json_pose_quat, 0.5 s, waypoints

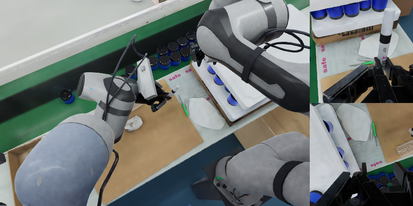R 354 -328 354, 1 1 -100, 36 93 1, 50. L 365 -192 202, -20 -75 -63, -96 28 -3, 13. Camera 74 23 970, 35 -19 -92, -48 -88 0
{"right": {"position": [0.354, -0.328, 0.354], "rotation": [0.003, 0.182, 0.983, 0.005], "gripper": 0.050}, "left": {"position": [0.365, -0.192, 0.202], "rotation": [0.335, 0.537, -0.726, 0.270], "gripper": 0.013}}

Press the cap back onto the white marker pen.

{"right": {"position": [0.350, -0.328, 0.356], "rotation": [0.008, 0.181, 0.984, 0.002]}, "left": {"position": [0.350, -0.114, 0.221], "rotation": [0.279, 0.607, -0.703, 0.243], "gripper": 0.000}}
